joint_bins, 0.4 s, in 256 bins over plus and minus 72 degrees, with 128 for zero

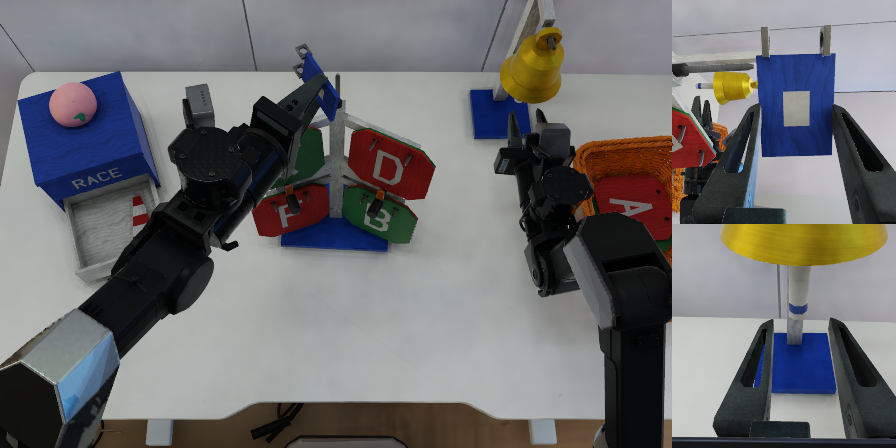R joints 9 142 -54 -82 -7 1, 557 -267 137, 100 2 -7, 2 -100 0, 36. L joints -32 108 -83 -19 -2 -84, 441 44 391, 82 -57 -11, 3 -15 99, 45. Camera 39 25 1035, 36 0 -93, -1 -100 0

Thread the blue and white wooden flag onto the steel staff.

128 128 128 128 128 128 95 122 137 117 123 135 118 1
